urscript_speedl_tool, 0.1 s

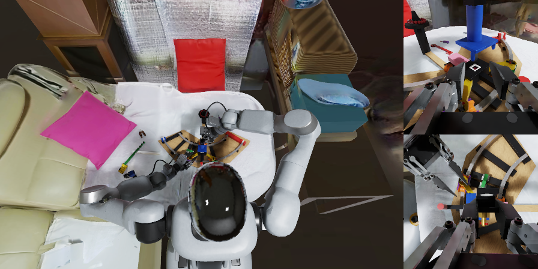R -2 1144 565, -49 87 1, 5 1 100, 22. L -49 1237 517, 71 26 65, 68 -2 -73, 36. Camera 1396, 0 88 47, 100 1 0

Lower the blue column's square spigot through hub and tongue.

speedl(in_tool([-0.002, 0.002, 0.005, 0.00, 0.00, 0.00]), a=5) # right
rq_move(255) # right
speedl(in_tool([0.000, 0.000, 0.000, 0.00, 0.00, 0.00]), a=5) # left
rq_move(160) # left
